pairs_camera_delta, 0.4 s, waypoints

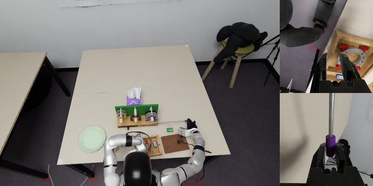R 348 198 1158, -5 -52 85, -4 -85 -52, 15. L 5 407 1036, 1 57 82, -42 -74 52, 23. Camera 1150, -1 -57 -82

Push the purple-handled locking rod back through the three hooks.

R: position x=+14 y=-32 z=-36 rotation rx=+8.4 ry=-0.7 rz=+0.9 grip=-15 | L: position x=+0 y=+0 z=+0 rotation rx=+0.4 ry=-0.2 rz=-0.4 grip=+1
